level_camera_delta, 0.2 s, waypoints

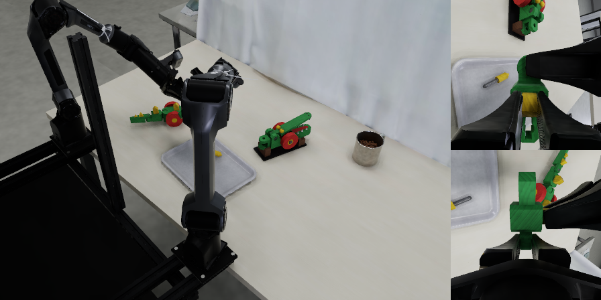R -63 803 1093, -27 79 54, -56 -59 58, 15. L -114 795 1097, 74 54 -40, 27 -79 -56, 14. Camera 967, 0 68 74, 100 0 0

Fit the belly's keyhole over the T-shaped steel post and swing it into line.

R499500500500501500529 L498501499499501500486
